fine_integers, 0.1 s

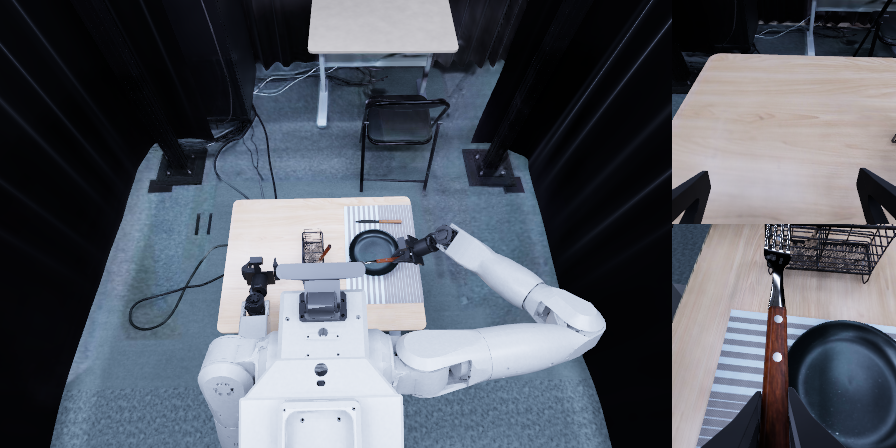R 414 -240 192, -7 75 -66, 99 11 2, 16. L 448 252 120, 93 2 -37, 2 -100 0, 89. Camera -145 -33 1453, 49 0 -87, -2 -100 -1
41437,-23965,19234,-15990,-18057,-7532,1586,44835,25211,12028,-25925,-319,-17580,8919

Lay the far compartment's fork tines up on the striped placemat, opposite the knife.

39867,-24983,16816,-16304,-17755,-7507,0,44835,25211,12028,-25934,-320,-17567,8919
